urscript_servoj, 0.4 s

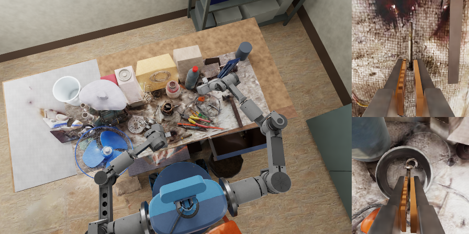R joints 12 71 -38 84 61 10, 624 -316 67, 41 7 -91, 17 -98 1, 2. L joints -10 99 -59 -88 76 22, 380 20 21, 0 -21 -98, -100 0 0, 6. Camera 175 3 1348, 23 -7 -97, -28 -96 0
servoj([0.2169, 1.2405, -0.6602, 1.4611, 1.0647, 0.1765]) # right
rq_move(246) # right
servoj([-0.1696, 1.7283, -1.0347, -1.5277, 1.3299, 0.3827]) # left
rq_move(231) # left

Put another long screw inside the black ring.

servoj([0.2045, 1.3296, -0.5184, 1.4907, 1.0496, 0.1172]) # right
rq_move(255) # right
rq_move(255) # left
